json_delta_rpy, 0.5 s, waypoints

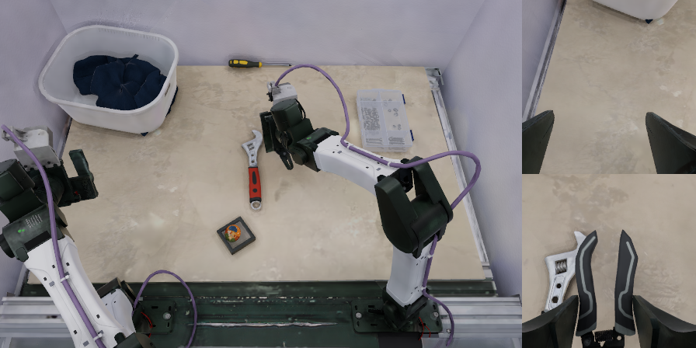R 434 -43 109, 76 20 -62, 27 -96 2, 53. L 232 408 240, 85 16 -51, 19 -98 0, 88. Camera -162 15 962, 49 -1 -87, -1 -100 1

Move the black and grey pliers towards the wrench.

{"right": {"position": {"x": -98.7, "y": 120.2, "z": 7.5}, "rotation": {"roll": 0.9, "pitch": 0.0, "yaw": 46.8}, "grip": 0.14}, "left": {"position": {"x": -0.2, "y": 0.1, "z": -0.5}, "rotation": {"roll": -0.1, "pitch": -0.1, "yaw": 0.0}}}
